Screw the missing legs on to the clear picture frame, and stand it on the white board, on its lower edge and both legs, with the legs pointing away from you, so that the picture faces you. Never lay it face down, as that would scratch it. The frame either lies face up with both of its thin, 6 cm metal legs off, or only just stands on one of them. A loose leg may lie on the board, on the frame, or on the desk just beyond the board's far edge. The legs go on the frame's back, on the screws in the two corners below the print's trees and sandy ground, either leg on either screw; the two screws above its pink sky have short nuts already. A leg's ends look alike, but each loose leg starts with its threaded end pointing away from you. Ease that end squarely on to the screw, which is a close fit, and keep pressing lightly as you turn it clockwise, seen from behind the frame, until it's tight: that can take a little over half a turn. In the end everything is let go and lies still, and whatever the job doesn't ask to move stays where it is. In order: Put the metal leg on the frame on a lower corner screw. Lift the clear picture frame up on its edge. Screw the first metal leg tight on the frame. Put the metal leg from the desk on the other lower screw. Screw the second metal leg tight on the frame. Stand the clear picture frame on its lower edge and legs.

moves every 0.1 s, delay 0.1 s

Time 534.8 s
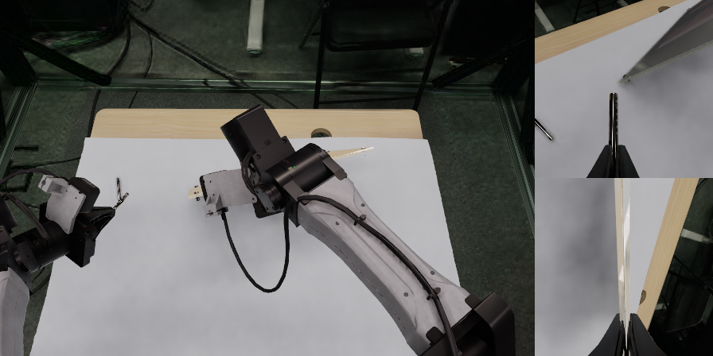C559 R495659348488585550475448582005 L432668334548554569582499443005

R492503514490500500496
R493506510492500500496
R494507508493500501496
R494508508493500501496
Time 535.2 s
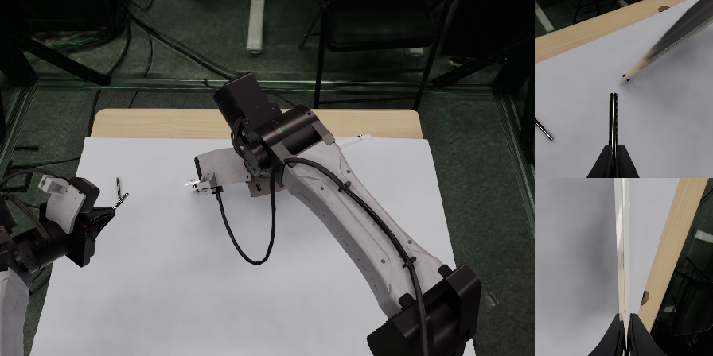C559 R493657351490589545473454585005 L432668334548554569582499443005

R494507508493500501496
R494507509492501501496
R494508507493501501496
R495509504495501502496
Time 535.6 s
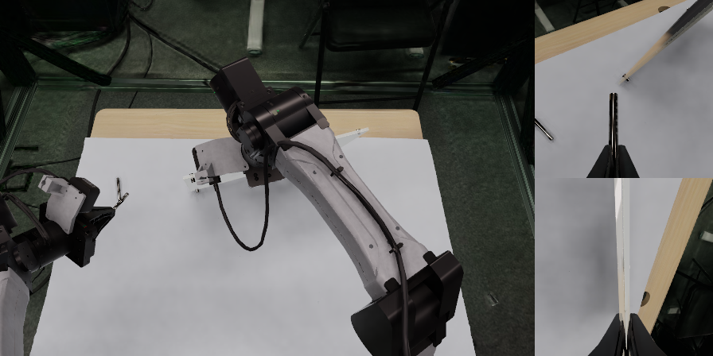C559 R493656353491591540472459587005 L432668334548554569582499443005

R496511502496501502496
R496511501496501502496
R496511501496501502496
R496511501496501502496
R496511501496501502496
R496511501496501502496
R496511501496501502496
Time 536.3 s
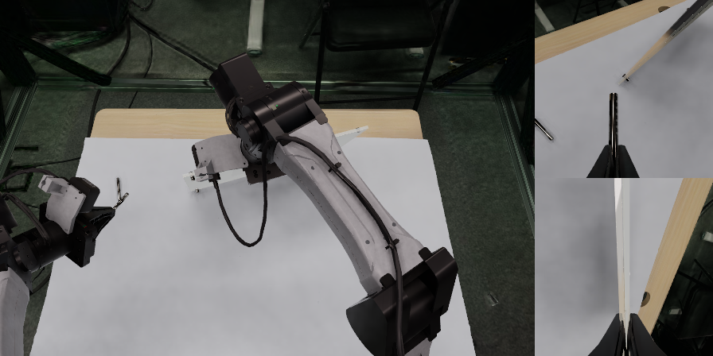C559 R493656354491591540472459587005 L432668334548554569582499443005

R496510501497501501496
R497510501497501501496
R497510501497501501496
R497510501497501501496
R497510501497501501496
R497510500497501501496
R497510500497501501496
R497510500497501501496
R497510500497501501496
R498509503498500500514
R499507506499500500510
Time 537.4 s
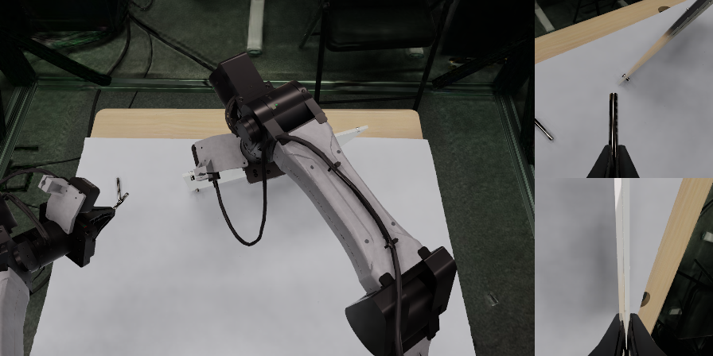C559 R493656354491591540472459587007 L432668334548554569582499443005

R499507505499500500507
R500505503
R502506504
R503509506
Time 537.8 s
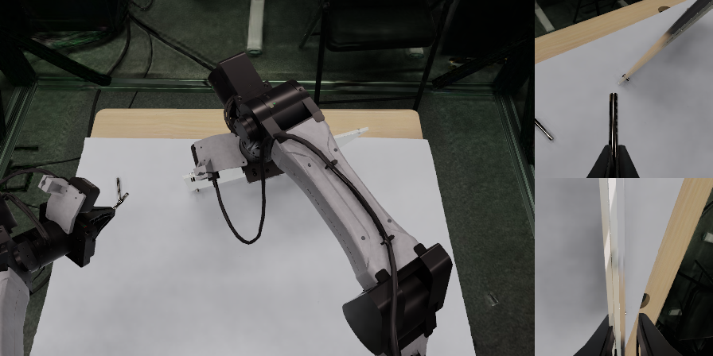C559 R492657355491591540472459587015 L432668334548554569582499443005

R505512506
R507517505
R509520503497501498500
R509520501496501498500
